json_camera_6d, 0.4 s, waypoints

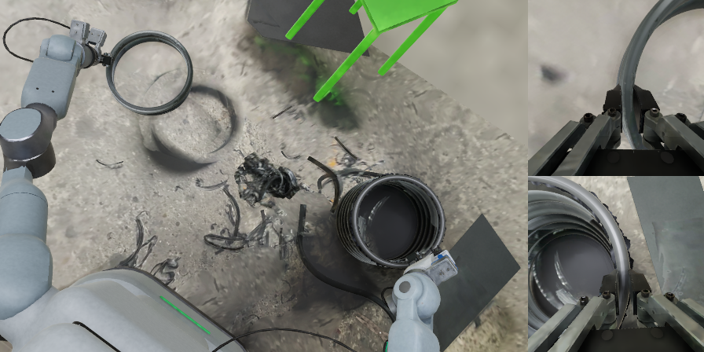R 427 219 1358, 35 -12 93, 57 81 -11, 11. L -474 -363 1577, 13 -18 97, 96 25 -8, 12. Camera 1563, 0 -14 -99
{"right": {"position": [0.427, 0.219, 1.358], "rotation": [0.742, -0.571, -0.351, 0.572, 0.813, -0.112], "gripper": 0.011}, "left": {"position": [-0.474, -0.363, 1.577], "rotation": [0.232, -0.950, -0.209, 0.964, 0.254, -0.081], "gripper": 0.012}}

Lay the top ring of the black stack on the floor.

{"right": {"position": [0.417, 0.215, 1.329], "rotation": [0.747, -0.568, -0.345, 0.569, 0.815, -0.110], "gripper": 0.000}, "left": {"position": [-0.474, -0.364, 1.569], "rotation": [0.230, -0.951, -0.205, 0.964, 0.251, -0.084], "gripper": 0.052}}
